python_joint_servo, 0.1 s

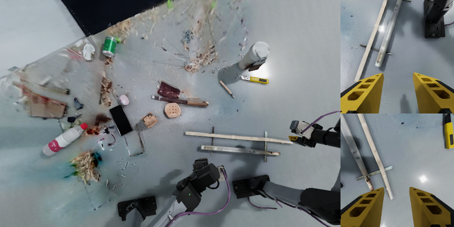R joints -47 99 86 -79 -20 -105, 252 -495 154, 23 25 -94, 84 -54 7, 44. L joints -62 94 73 -39 13 22, 156 -66 141, 2 -53 -85, -100 -4 0, 52. Camera 352 83 913, 11 -3 -99, -17 -98 1
right.servo_j([-0.814, 1.725, 1.504, -1.370, -0.348, -1.827])
right.gripper.move(0.044)
left.servo_j([-1.086, 1.646, 1.268, -0.673, 0.231, 0.388])
left.gripper.move(0.052)

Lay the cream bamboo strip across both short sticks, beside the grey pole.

right.servo_j([-0.855, 1.811, 1.643, -1.491, -0.349, -1.828])
left.gripper.move(0.053)
